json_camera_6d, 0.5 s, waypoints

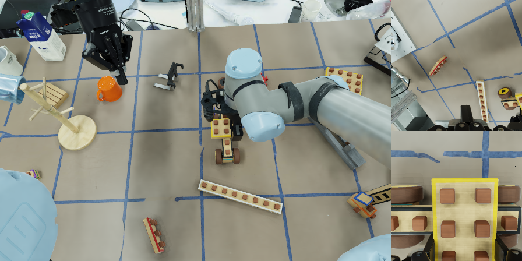R 120 -8 808, 5 44 90, -3 -90 44, 64. L -165 -114 563, 21 83 51, 48 -54 69, 0. Camera 802, -5 -42 -91
{"right": {"position": [0.120, -0.008, 0.808], "rotation": [-0.998, 0.049, 0.033, -0.029, -0.897, 0.440], "gripper": 0.064}, "left": {"position": [-0.165, -0.114, 0.563], "rotation": [-0.855, -0.099, 0.510, 0.476, -0.544, 0.692], "gripper": 0.000}}

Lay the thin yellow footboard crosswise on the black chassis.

{"right": {"position": [0.119, -0.010, 0.806], "rotation": [-0.998, 0.049, 0.033, -0.029, -0.897, 0.441], "gripper": 0.029}, "left": {"position": [-0.165, -0.114, 0.563], "rotation": [-0.855, -0.100, 0.510, 0.476, -0.544, 0.691], "gripper": 0.000}}
